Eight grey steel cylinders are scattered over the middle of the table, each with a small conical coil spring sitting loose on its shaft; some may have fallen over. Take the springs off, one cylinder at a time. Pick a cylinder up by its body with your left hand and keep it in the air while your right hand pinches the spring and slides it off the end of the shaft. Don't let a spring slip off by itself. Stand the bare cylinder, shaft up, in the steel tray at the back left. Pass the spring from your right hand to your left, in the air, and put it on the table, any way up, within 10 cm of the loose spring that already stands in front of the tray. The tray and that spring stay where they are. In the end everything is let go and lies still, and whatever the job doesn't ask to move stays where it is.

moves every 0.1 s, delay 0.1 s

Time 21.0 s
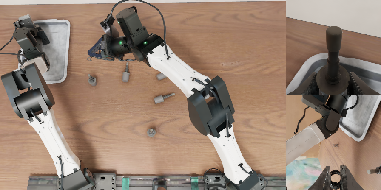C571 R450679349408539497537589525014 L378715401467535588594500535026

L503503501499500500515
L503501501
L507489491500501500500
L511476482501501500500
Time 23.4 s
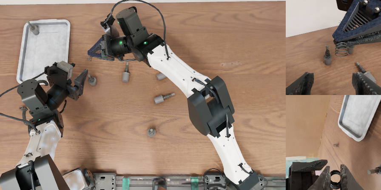C571 R450679349408539497537589525014 L443681338544526586589501454042

L504504497
L504504497
L504504497
L504504497
L504504497
L504504497
L504504497
L503504497
L502504497
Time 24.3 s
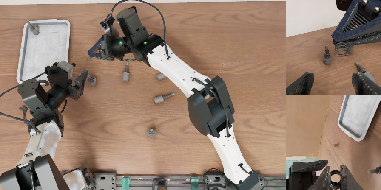C571 R450679349408539497537589525014 L444681338544527586589501454042

L502504497
L502504497
L502504497
L502504497
L502504497
L502504497
L502504497
L501504497
L508502507
L515500516498500499500
L517498523
L513490528
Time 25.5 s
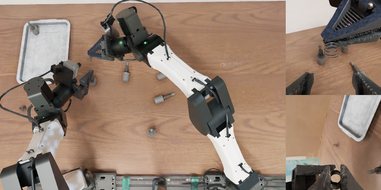C571 R450679349408539497537589525014 L450683340548529583587497451042

L504488522503497501500
L498490514503496501500
L494493509502497501500
L495492507502498501500
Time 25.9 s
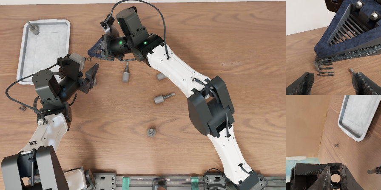C571 R450679349408539497537589525014 L452682344546529584588498452042

L496492507503498501500
L496492507503499501500
L497493506
L497493506
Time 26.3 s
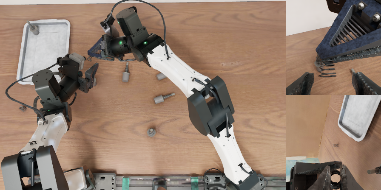C571 R450679349408539497537589525014 L452682344546529584588498453042

L497492506
L497492506
L497492506
L497492506
L497492506
L497493505
L498496503
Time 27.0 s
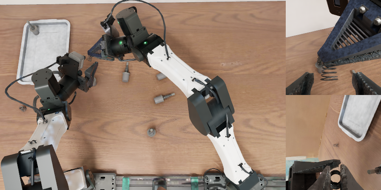C571 R450679349408539497537589525014 L451680345546528584588499453042

L498499501
hold
hold
L500500500500500500483
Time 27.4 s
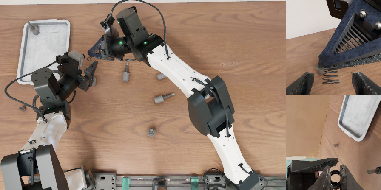C571 R450679349408539497537589525014 L451680345546527585588499453042

L500500500500500500483
L501500501500500500476
L500500501500500500484
L502500500500501500491
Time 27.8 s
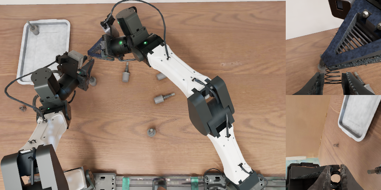C571 R450679349408539497537589525014 L451680346545527585589500454018

L502500500500501500492
R501500500500500500537 L502500500500501500493
R501500500500500500537 L502500500500501500493
R501500500500500500523 L496507482
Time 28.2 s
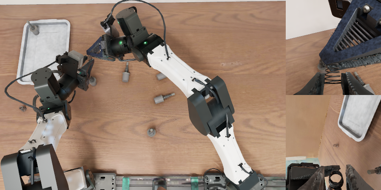C571 R450679349408539497537589525038 L451680346545528585589500454018

L489515464501503500490
R518475504503498503494 L472522453498496500490
R535450508506496506494 L458523452496490500490
R555449505508496504489 L443521458495480501490
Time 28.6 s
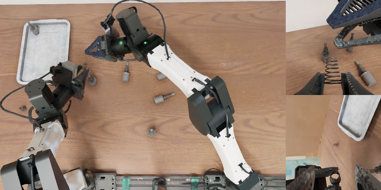C571 R451680349408540496538589525046 L443685337540529587591498458017

R571445505512497504492 L434522461494474502490
R576456493520498499500 L432522462493472502490
R572476481525499494500 L432522462492472502490
R570492471528497491500 L430518465492472502490
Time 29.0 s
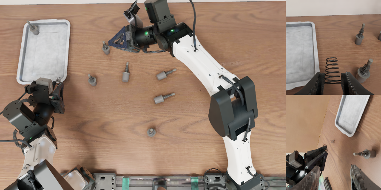C571 R473670352409541501540586532037 L420690326514534593599497487017

R571498468530496490500 L427514468493472502490
R574497468532496490500 L425514468493472503490
R576496469533496490500 L424514468493472503490
R575497468533495490500 L426516466493471500490
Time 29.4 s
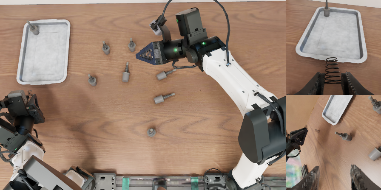C571 R495671341413549510546571553037 L396695316484541590598497519017

R573499467532494489500 L427517466493471498490
R569498464532493491500 L435528474489474495490
R565495461532491494500 L442537482485477493490
R565495461532491494500 L461546500480487492490
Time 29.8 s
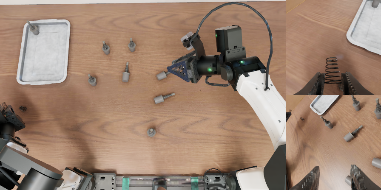C571 R520671332418553523551548572037 L373702308462550578589498545017

R564496462533491493500 L477551512477495492490
R558497466532491493500 L486541517480500495490
R552497469531491493500 L489531515483502498490
R540493474530491496500 L491516506490499499490
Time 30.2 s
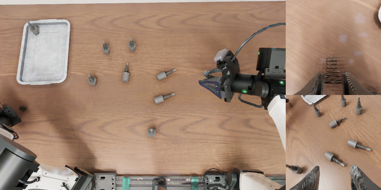C571 R543671322422552535552523582037 L365717313465569563587498550017

R531489477530491497500 L495508500496496498490
R513495488517493497500 L499505497498497498490
R500502499505495496500 L501505497499497498490
R495504500498497498500 L502504497499498498490
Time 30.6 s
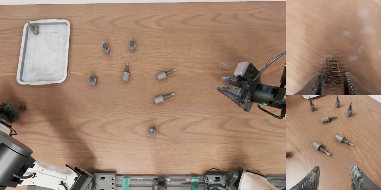C571 R554670318424549542549501587037 L363719314464572559586501551017

R497503501497499499500 L502504497
R499499499 L503504497
R498497498 L503504497
R498497498 L503504497
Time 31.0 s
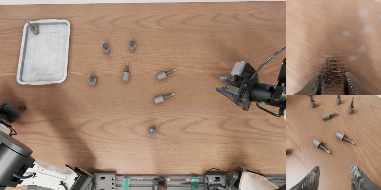C571 R553672318424551540548502588037 L363719314464572559586501552017

R498496498 L502504497
R498496498 L503504497
R498496498 L503504498
R498496498 L503504498
R498496498 L503504498
R498496498 L503504498
R498496498 L503504498
R498496499 L503504498
R499497499 L503504498
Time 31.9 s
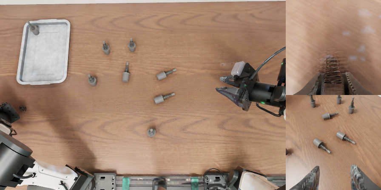C571 R553672318424551540548502588037 L363719314464572559585501552017

R499497499 L503504498
R499497499 L503504498
R499497499 L501502499500500499515
R499497499 L499500500500500500515
R499497499 L499499500500501500511
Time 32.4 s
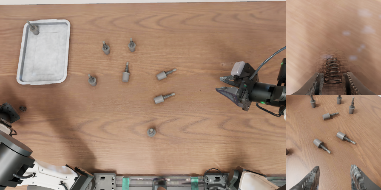C571 R553672318424551540548502588037 L363719314464572559585500553026

R499497499
R499497499 L501476497504501501500
R499497499 L502453494508502502500
L525447495512510504500
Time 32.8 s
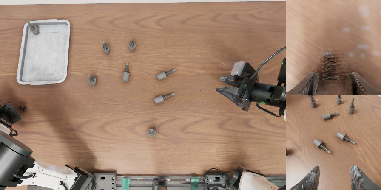C571 R553672318424551540548502588037 L364719313466575557585498552031

L546450495515517506500
L575474503516527504508
L590489513518534503508
L594492518520536503508
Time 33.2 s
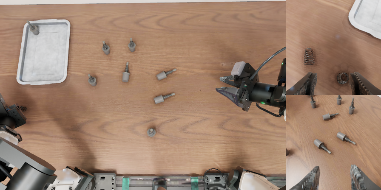C571 R553671318424551540548502588037 L379708311472565571592496540037

L597491517521538502505
L595493512520536499507
L595497509519535495500
L595497506518534495506
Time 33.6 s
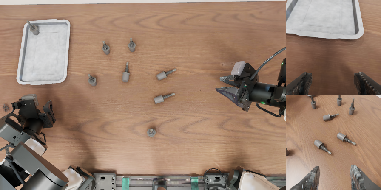C571 R553671318424551540548502588037 L407708316500549587600494504047

L594497504516534495500
L580506507510528496505
L564511512506521497500
L537512523503512498500
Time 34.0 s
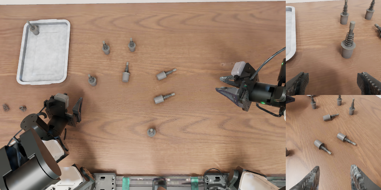C571 R553671318424551540548502588036 L434707322530532590595499469054

L516510531501505499500
L500502526
L495496516502498501500
L497496505
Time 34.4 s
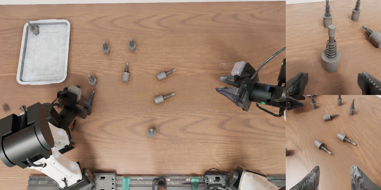C571 R553671318424551540548502588036 L442711329538531587592498460054

L498496503
L499496503
L499495503
L499495502
